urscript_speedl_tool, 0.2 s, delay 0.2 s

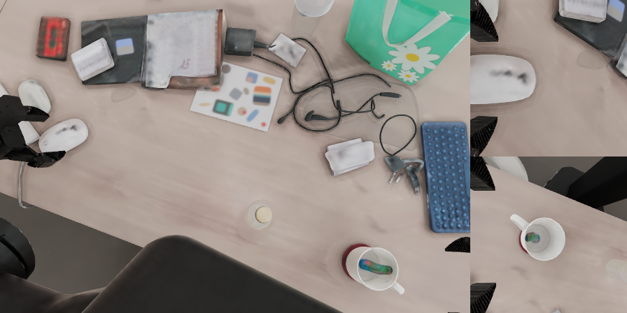R 392 738 -110, -35 94 1, 5 1 100, 105. L -434 901 203, 41 88 22, 46 1 -89, 92. Camera 940, 0 99 17, 100 0 0

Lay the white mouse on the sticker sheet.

speedl(in_tool([0.000, 0.000, 0.000, 0.00, 0.00, 0.00]), a=5) # right
rq_move(0) # right
speedl(in_tool([0.001, 0.000, 0.028, 0.00, 0.00, 0.00]), a=5) # left
rq_move(33) # left
